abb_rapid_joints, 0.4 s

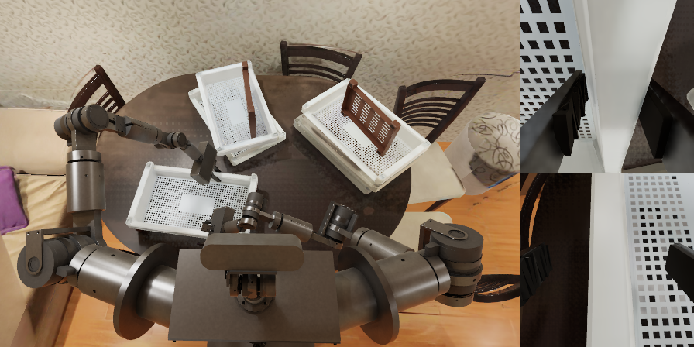R joints 136 -107 -146 -64 32 69 -6, 218 234 112, 9 66 -75, 99 -14 0, 80. L joints -21 68 78 -92 10 -22 87, 492 197 80, -5 -37 -93, 99 -13 0, 30. Camera -126 -25 1325, 45 2 -89, 2 -100 -2
T_ROB_R: MoveAbsJ [136.5,-106.8,-146.0,-64.0,32.5,68.5,-5.8], vmax, fine, tool0;
T_ROB_R: g_MoveTo 80.0;
T_ROB_L: MoveAbsJ [-20.7,68.4,78.4,-92.0,9.9,-21.6,86.9], vmax, fine, tool0;
T_ROB_L: g_MoveTo 30.4;

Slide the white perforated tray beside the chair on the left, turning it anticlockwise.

T_ROB_R: MoveAbsJ [140.5,-108.9,-142.8,-67.9,32.7,76.6,-3.6], vmax, fine, tool0;
T_ROB_R: g_MoveTo 80.3;
T_ROB_L: MoveAbsJ [-20.8,68.4,78.4,-92.0,9.9,-21.6,86.9], vmax, fine, tool0;
T_ROB_L: g_MoveTo 0.0;
